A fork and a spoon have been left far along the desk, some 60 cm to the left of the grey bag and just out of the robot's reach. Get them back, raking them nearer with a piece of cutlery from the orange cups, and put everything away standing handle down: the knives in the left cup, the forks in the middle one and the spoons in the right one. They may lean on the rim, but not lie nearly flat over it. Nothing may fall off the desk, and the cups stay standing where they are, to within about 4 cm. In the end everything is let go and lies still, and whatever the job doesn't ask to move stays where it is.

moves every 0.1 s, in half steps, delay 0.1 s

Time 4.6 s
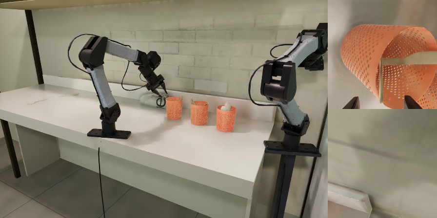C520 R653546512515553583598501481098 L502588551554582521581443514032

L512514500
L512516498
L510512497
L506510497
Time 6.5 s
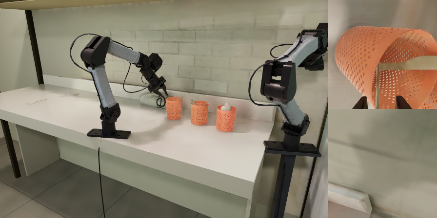C520 R653546512515553583598501481098 L504590551554581521581443514013

L503504496498502500495
L503504496
L503504496
L503502496
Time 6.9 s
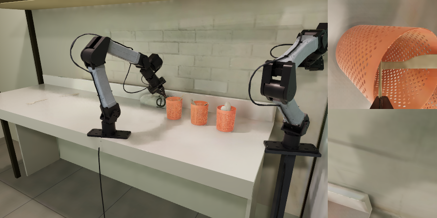C520 R653546512515553583598501481098 L504591551554582520581443514001

L503502496
L503502496
L503502496
L503502496
L503502496
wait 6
L491470493503502496500
L483438490505504495500
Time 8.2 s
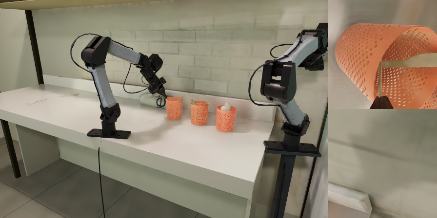C520 R653546512515553583598501481098 L504591551555581519581442514001

L468404484505504495500
L458378482507504493500
L444370478507502495500
L433380473
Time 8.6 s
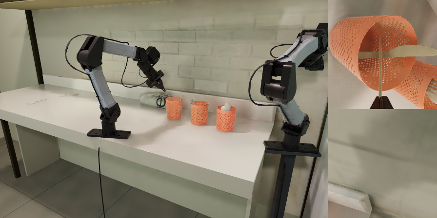C520 R653546512515553583598501481098 L502578548558579520579439511001

L428390466
L424394464499500506500
L412404466505494509500
L399412468509488511500
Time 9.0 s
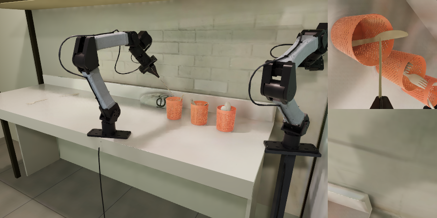C520 R653546512515553583598501481098 L493560546559578522578438511001

L408438478508486513500
L425460488504486515500
L444482497502488514500
L455488502502488512500
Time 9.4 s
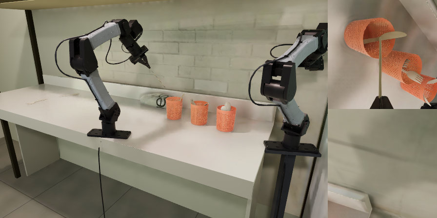C520 R653546512515553583598501481098 L481549543555579528579440515001

L467490504503492508500
L465480503507492507500
L461470503509490505500
L467472502509492505500
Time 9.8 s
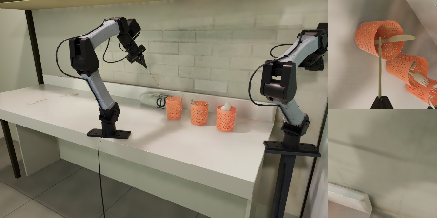C520 R653546512515553583598501481098 L478548543552581529580442519001

L476480501509494505500
L482488500507496505500
L484490500508498503500
L486488500508498503500
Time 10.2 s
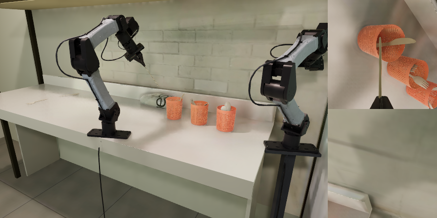C520 R653546512515553583598501481098 L476547543550581530580443520001

L486488502508498503500
L486488502508498503500
L486488502508498501500
L488488502508498501500
L488488502508498501500
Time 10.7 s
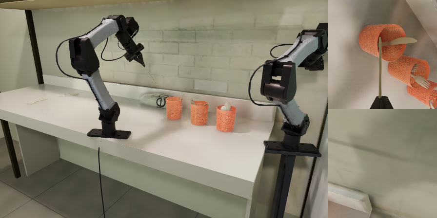C520 R653546512515553583598501481098 L476547543550581530580443520001

L488488502508498503500
L488488502508498503500
L488488502508498503500
L487486510508494501500
L486480530508488501500
L485476565508478499500
L480474604508464497500
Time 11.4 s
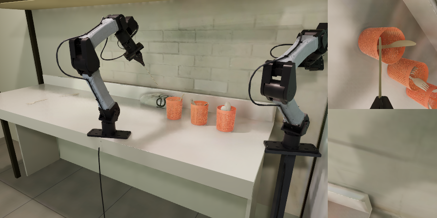C520 R653546512515553583598501481098 L475546545549581532579443521001

L471474643511452495500
L452470677513442492500
L428466706517432490500
L395468728520424489500
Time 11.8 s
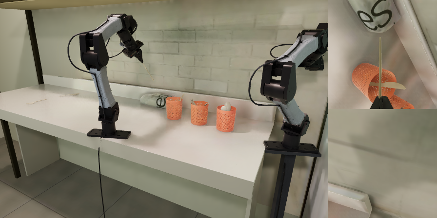C520 R653546512515553583598501481098 L469544571539580546569442542001

L357476741524418489500
L314486742526412489500
L361484665521436493500
L332490655523434493500
